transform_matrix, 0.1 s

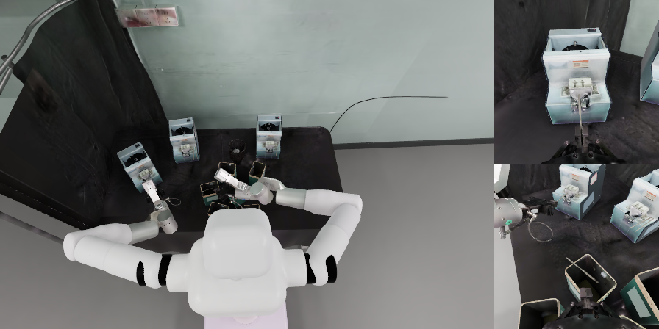R 380 94 161, 32 74 -59, 92 -39 1, 0. L 417 403 95, 77 48 -42, 53 -85 -1, 2. Camera -128 -20 1319, 48 -2 -88, -1 -100 1
right matrix: 0.216 0.922 0.320 0.380 0.546 -0.386 0.744 0.094 0.810 0.014 -0.587 0.161; gripper: 0.000
left matrix: 0.358 0.531 0.768 0.417 0.218 -0.848 0.484 0.403 0.908 -0.006 -0.419 0.095; gripper: 0.002

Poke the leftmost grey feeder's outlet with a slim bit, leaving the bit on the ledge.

right matrix: 0.216 0.923 0.319 0.379 0.546 -0.385 0.744 0.094 0.810 0.013 -0.587 0.161
left matrix: 0.357 0.530 0.769 0.421 0.216 -0.848 0.484 0.404 0.909 -0.006 -0.417 0.096; gripper: 0.000
